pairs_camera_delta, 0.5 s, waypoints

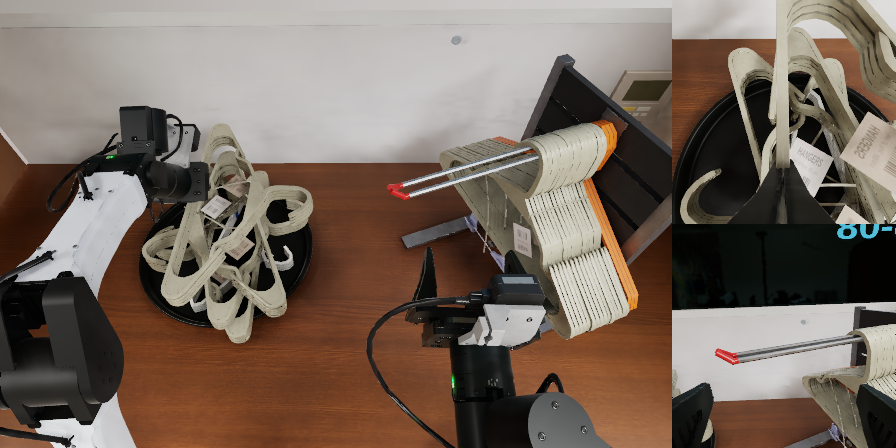R 146 40 472, 3 -90 44, 100 4 1, 88. L -259 -74 803, 8 -5 100, 100 -1 -8, 3. Camera 779, -1 -60 -80

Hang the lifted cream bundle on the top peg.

R: position x=-90 y=-42 z=-21 rotation rx=+15.8 ry=-17.7 rz=-28.1 grip=-35 | L: position x=+114 y=+10 z=-124 rotation rx=-11.6 ry=+32.2 rz=-37.0 grip=-3
